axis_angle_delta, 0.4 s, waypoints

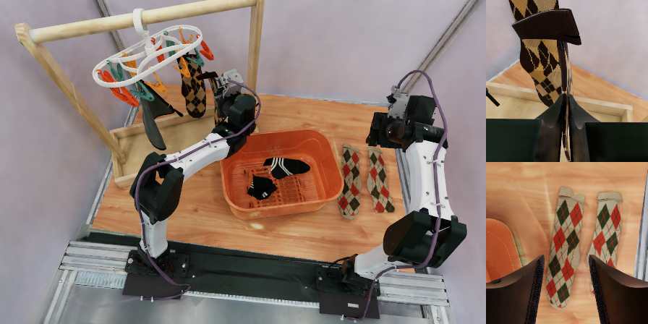R 407 -367 223, 66 1 -75, 0 -100 -1, 50. L 495 159 275, 82 57 -1, 57 -82 -3, 5. Camera -118 36 944, 49 2 -87, 8 -100 2

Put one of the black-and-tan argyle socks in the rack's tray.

right position: 0.1 0.0 0.7; rotation: -0.25 -0.97 -0.02 2.5; gripper: 5.1
left position: -0.1 0.1 0.4; rotation: -0.54 -0.78 0.30 0.6; gripper: 0.0
